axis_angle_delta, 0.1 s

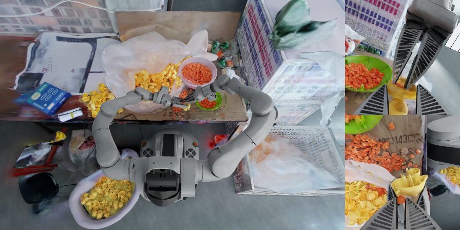R 542 -121 179, 10 65 -75, -99 13 -2, 14. L 531 -123 151, -7 -97 -25, -91 -4 41, 53. Camera -143 -42 1268, 46 1 -89, 2 -100 0

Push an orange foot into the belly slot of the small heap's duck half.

right position: 0.0 -0.4 -0.2; rotation: 0.11 0.90 0.43 0.2; gripper: 1.0
left position: 0.0 0.0 0.0; gripper: 4.2
